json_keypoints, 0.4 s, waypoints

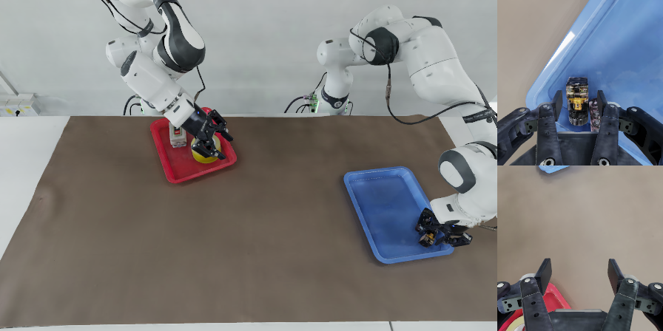R 492 -68 218, 15 65 -75, 95 -29 -7, 69. L 703 567 38, -1 1 -100, -70 -72 0, 48. Camera 1043 -24 889, -59 3 -81, 2 100 2
{"right": {"points": [474.5, -145.8, 307.7, 449.8, -54.8, 221.3, 534.4, -80.8, 215.2]}, "left": {"points": [704.0, 566.5, 158.2, 678.9, 542.7, 38.2, 726.6, 591.8, 38.1]}}

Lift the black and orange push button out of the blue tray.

{"right": {"points": [469.3, -126.2, 286.8, 449.0, -33.0, 202.2, 532.2, -54.4, 202.3]}, "left": {"points": [705.5, 569.2, 146.2, 680.8, 544.4, 26.3, 728.8, 594.0, 26.0]}}
